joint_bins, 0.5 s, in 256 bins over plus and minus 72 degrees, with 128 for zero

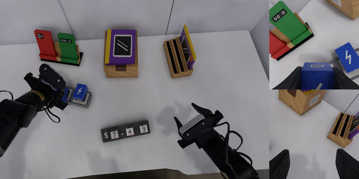R joints 23 47 -26 -19 13 -2, 259 -204 172, 81 30 -51, 49 -81 31, 60. L joints -18 83 -61 8 28 24, 394 199 159, 66 -15 -73, -60 -69 -40, 36. Camera 100 -34 799, 37 -3 -93, -7 -100 0

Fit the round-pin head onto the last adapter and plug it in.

102 130 115 151 161 131 156 149 168 72 114 179 114 62
